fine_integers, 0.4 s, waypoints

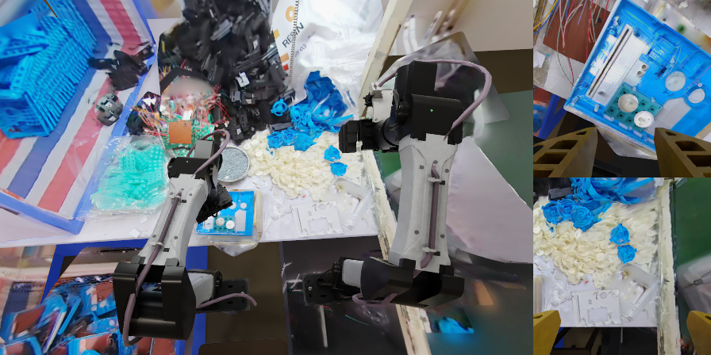R 276 -228 296, 45 0 -89, -2 -100 -2, 94. L 207 157 109, 6 3 -100, 47 -88 0, 41. Camera -85 29 842, 46 -3 -89, -7 -100 0
27614,-22755,29579,-30460,384,-7277,9400,20650,15737,10850,-30291,-7617,-1028,4141

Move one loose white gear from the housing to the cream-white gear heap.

27617,-22756,29589,-30459,383,-7283,9400,20016,14985,4009,-29900,-9416,49,4086
